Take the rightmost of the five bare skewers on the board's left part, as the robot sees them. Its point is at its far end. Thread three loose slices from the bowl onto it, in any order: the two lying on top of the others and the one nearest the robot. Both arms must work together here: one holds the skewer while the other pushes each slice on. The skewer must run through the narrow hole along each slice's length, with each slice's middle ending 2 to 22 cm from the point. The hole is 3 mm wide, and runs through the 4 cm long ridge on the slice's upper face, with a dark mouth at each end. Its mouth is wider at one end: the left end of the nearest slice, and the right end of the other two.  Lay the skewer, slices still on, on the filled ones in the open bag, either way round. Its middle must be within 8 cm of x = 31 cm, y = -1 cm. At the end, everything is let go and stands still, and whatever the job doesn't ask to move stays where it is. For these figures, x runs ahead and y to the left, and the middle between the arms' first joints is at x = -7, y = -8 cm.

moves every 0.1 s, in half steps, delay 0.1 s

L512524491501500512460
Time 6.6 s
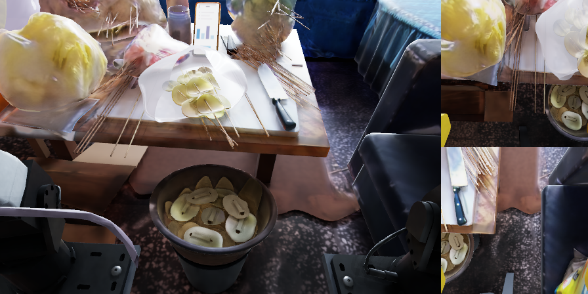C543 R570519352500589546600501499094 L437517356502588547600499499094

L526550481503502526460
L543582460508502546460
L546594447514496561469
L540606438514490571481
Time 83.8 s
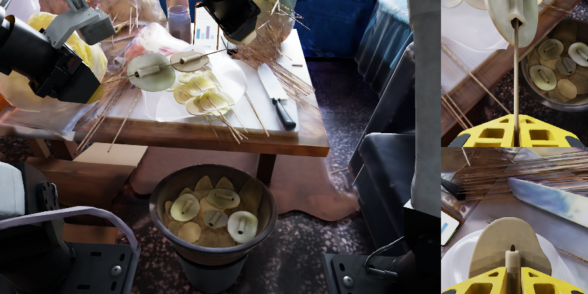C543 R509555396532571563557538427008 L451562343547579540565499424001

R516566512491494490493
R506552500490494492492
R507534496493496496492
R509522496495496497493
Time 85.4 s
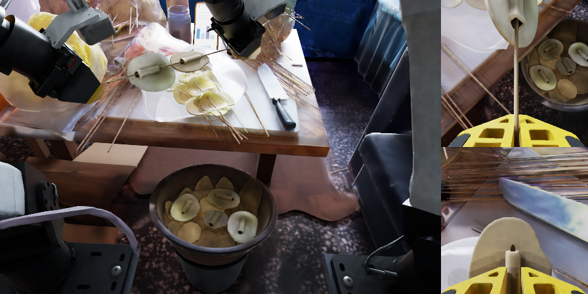C543 R512564397533572560561532428008 L451562343547579540565499424001

R500494500
R500494500
R500496500
R491490496
R481486492
R476482486
R472474487505502503492
R471466491507502504493
R474458496510502506492
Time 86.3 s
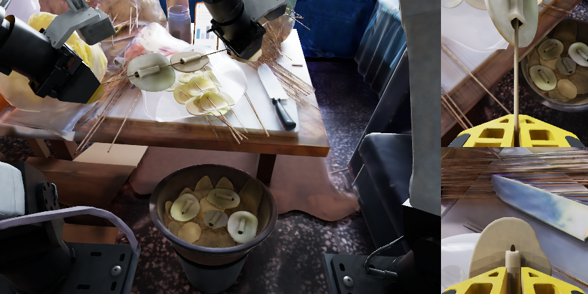C543 R511564394535574558561529426008 L451562343547579540565499424001

R482460501509502504492
R484460502509500504493
R485464504509500504492
R485466504509500504493
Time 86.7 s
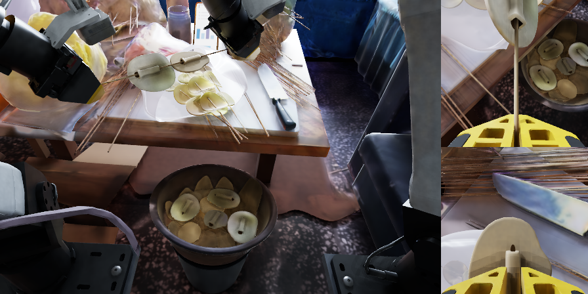C543 R511563394535574558561529426008 L451562343547579540565499424001

R484466502509500504493
R484466502509500504492
R485464504509500504493
R486470504509500502493
R492480502507500502492
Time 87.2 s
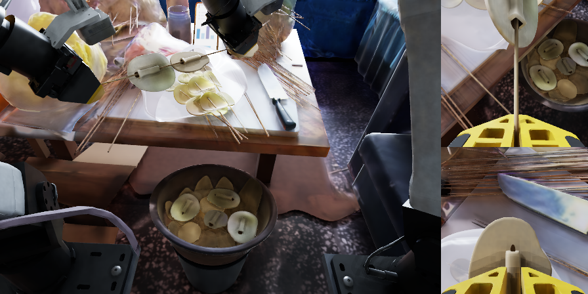C543 R509560394534573559561531427008 L451562343547579540565499424001

R498492501
hold
hold
hold
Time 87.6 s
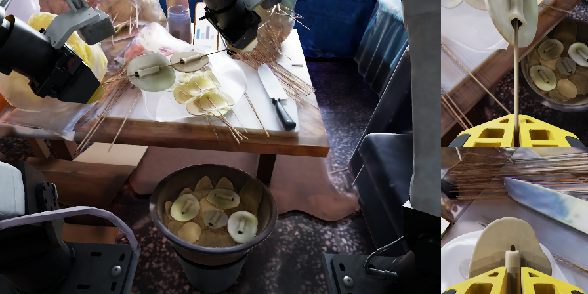C543 R509558394534572561560533427008 L451562343547579540565499424001

hold
R495502497500500500509
R492502494
R487500489
R483502484498500501500
R478502479498498501500
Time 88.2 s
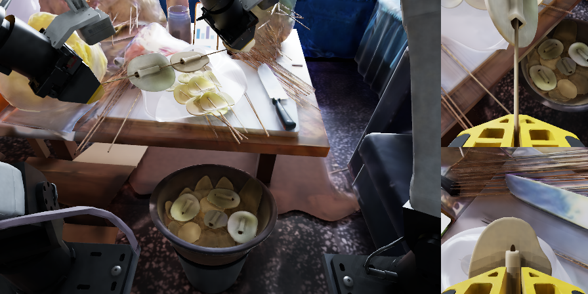C543 R507558393533572561561533428009 L451562343547579540565500424001

R472500478499496502500
R466502472
R460502465497496503500
R458502465
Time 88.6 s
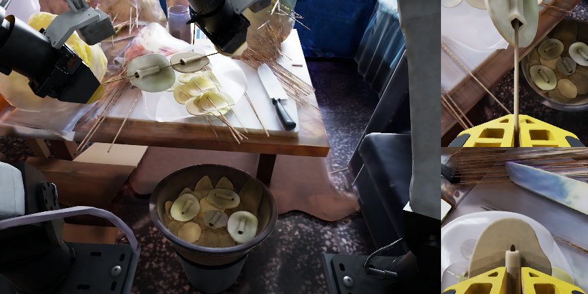C543 R502559389532572561562533429009 L451562343546579540565500424001

R458502467
R469504475
R475510482
R488516493
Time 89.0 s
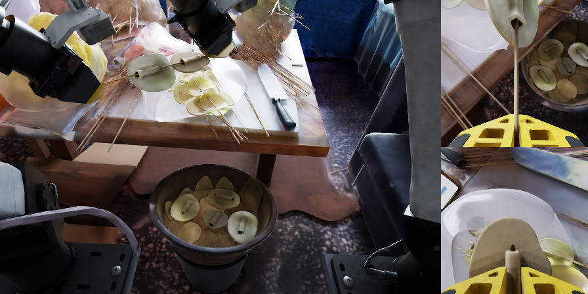C543 R495556383528573562563535431009 L451562343547579540565499424001

R498520499
R502524501497504495500
R502524501494502493500
R502524501494502493500
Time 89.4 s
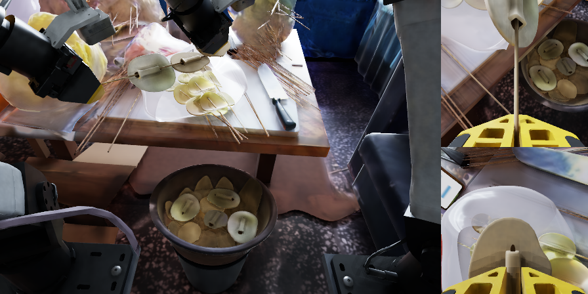C543 R494555382528572563561537430009 L451562343547579540565499424001

R501526502494500493500
R501528502495500495500
R502522499497500495500
R502512499
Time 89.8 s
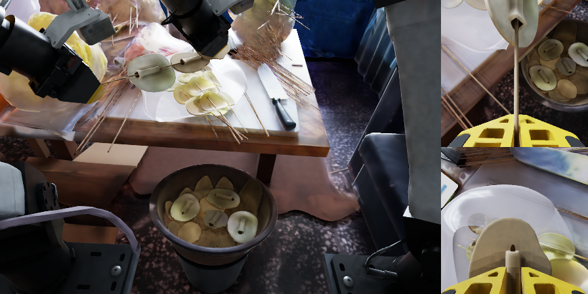C543 R494557382530573562562535429009 L451562343546579540565500424001

R502510499
R502508499
R502506499
R502506499
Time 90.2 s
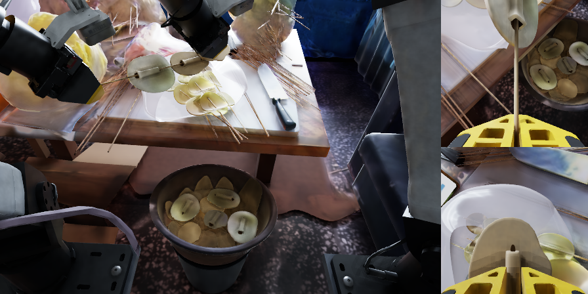C543 R494558382530573562562534429009 L451562343546579540565500424001

R502504499
R502504499
R502504499
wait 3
R523492492502504499490
R544482486504506499492
R560490478512508507492
R566488475523506519493
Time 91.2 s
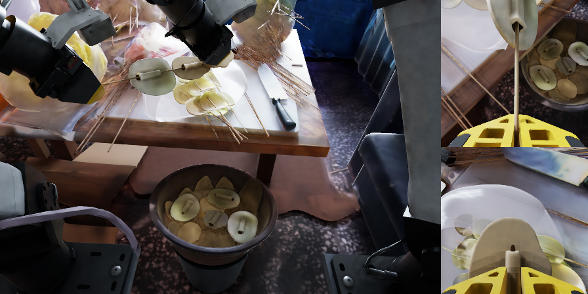C543 R497561380531572562562534429008 L452562343547579539564500423001

R572504473529506523493 L497498503
R575524472528504522493 L493500504
R561538480526504520493 L492500502
R544534485526502520493 L492500502
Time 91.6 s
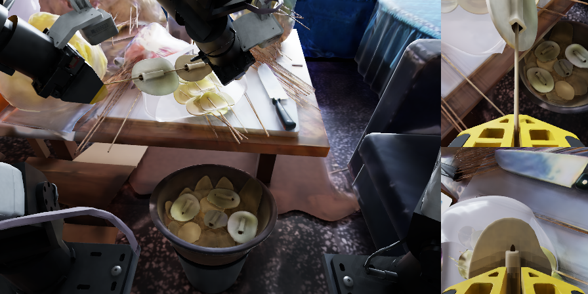C543 R506568377522564573553555436008 L453561343548578539564499423001

R529510492518500512493 L492500502
R521492494507500504493 L492500502
R513474503507500504493 L494500502
R506466507508500506493 L496500501
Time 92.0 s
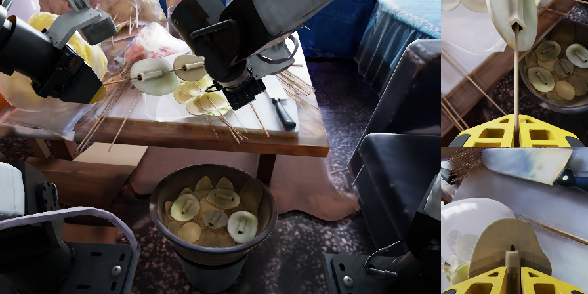C543 R508573375520561577551560438008 L452562343548579539565499424001

R507470504505500505493
R507470504505500505493
R507476502
R504488501
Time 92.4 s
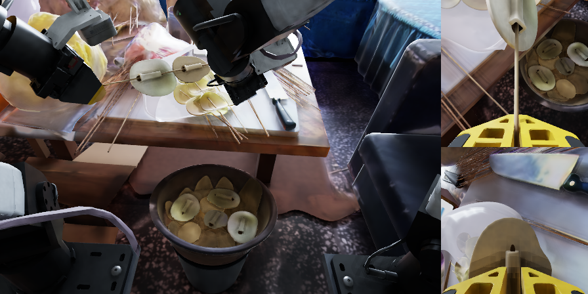C543 R509569376519559578549563440008 L452562343547579539565499424001

hold
hold
hold
hold
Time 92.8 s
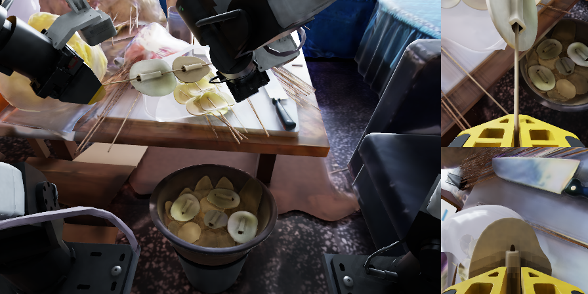C543 R509569376519559578549563440008 L452562343547579539565499424001

hold
R490490492484498496493
R483480484469496492493
R455448487459494494493
R428430494457492501493
R402438505464494505493
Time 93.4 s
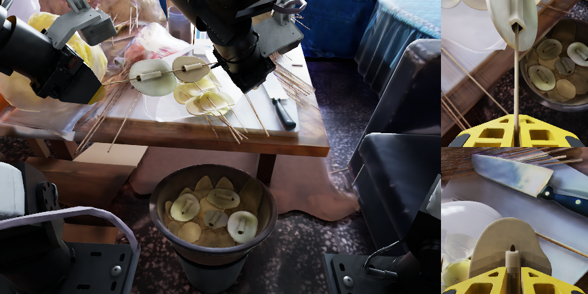C543 R511564371526572564557542430008 L452562343547579539565499424001

R383452512473496507493
R386462513488498511493
R398464512497500513493
R436478506501502510493
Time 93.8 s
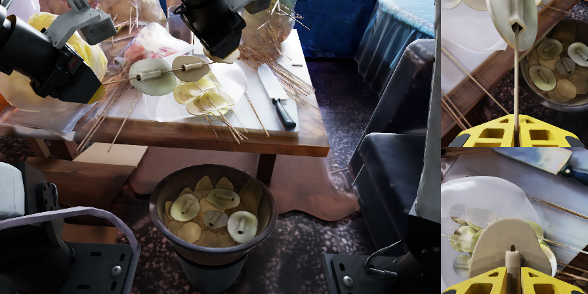C543 R497554373525580554559532426008 L452562343547579539565500424001

R457494503502502508493
R476508496
R479510497
R480510495
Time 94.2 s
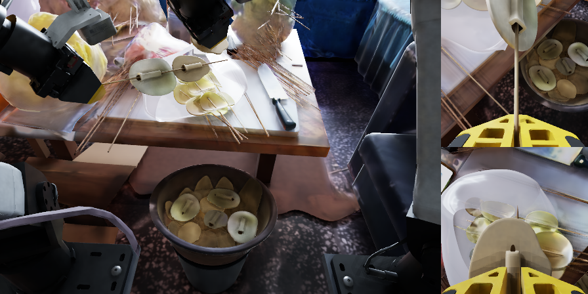C543 R493551375522580556557535426008 L452562343547579539565500424001

R480510495
R482510496
R489504499
R494500502
